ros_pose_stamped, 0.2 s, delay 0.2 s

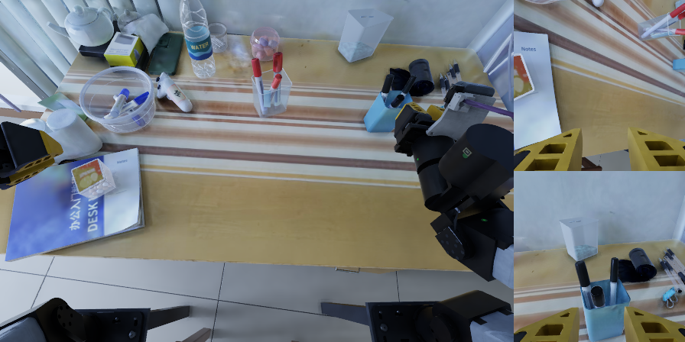R 348 -293 182, 97 -19 -16, -20 -98 -3, 26. L 247 303 216, 50 -52 -70, 13 -75 65, 26. Camera 56 10 545, 43 -2 -90, -2 -100 1
right_pose: {position: {x: 0.3477, y: -0.2934, z: 0.1823}, orientation: {x: 0.756, y: -0.084, z: 0.647, w: 0.055}}
right_gripper: {position: 0.0259}
left_pose: {position: {x: 0.2472, y: 0.3033, z: 0.2163}, orientation: {x: 0.909, y: 0.149, z: 0.220, w: 0.322}}
left_gripper: {position: 0.0265}

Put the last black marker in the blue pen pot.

right_pose: {position: {x: 0.3444, y: -0.2952, z: 0.1805}, orientation: {x: 0.760, y: -0.086, z: 0.641, w: 0.062}}
right_gripper: {position: 0.0247}
left_pose: {position: {x: 0.2472, y: 0.3033, z: 0.2163}, orientation: {x: 0.908, y: 0.150, z: 0.219, w: 0.323}}
left_gripper: {position: 0.0253}
